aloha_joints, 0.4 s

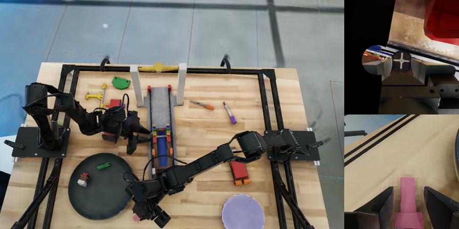R joints 21 141 105 -11 -17 -20, -266 99 32, -51 50 -70, 70 71 0, 32. L joints 18 106 21 55 14 -9, 34 83 32, -8 -87 -49, 96 7 -27, 33. Camera -307 -1 1037, 40 -1 -92, 1 -100 2
[0.317, 1.843, 0.365, 0.954, 0.252, -0.159, 0.41, 0.363, 2.457, 1.839, -0.195, -0.291, -0.352, 0.40]

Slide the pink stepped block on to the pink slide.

[0.317, 1.843, 0.365, 0.954, 0.252, -0.159, 0.00, 0.369, 2.497, 1.881, -0.195, -0.284, -0.341, 0.41]
